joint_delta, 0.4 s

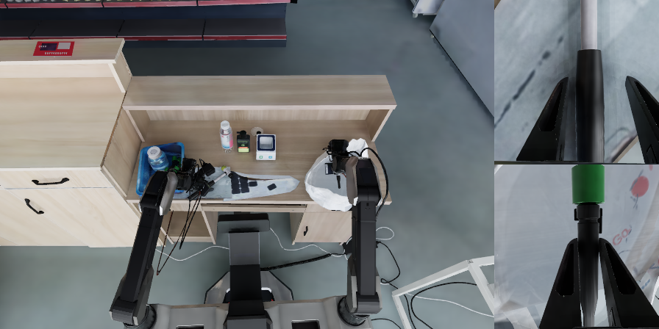R joints -3 141 -96 9 -15 -3, 533 -410 106, 44 -28 -86, -13 -96 24, 15. L joints -13 155 -102 0 -20 35, 523 159 24, 36 -45 -82, -79 -62 -1, 44. Camera -114 -12 1153, 55 0 -83, -3 -100 -2

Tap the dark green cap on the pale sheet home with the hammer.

R560458542482643357485 L503505495495499502456
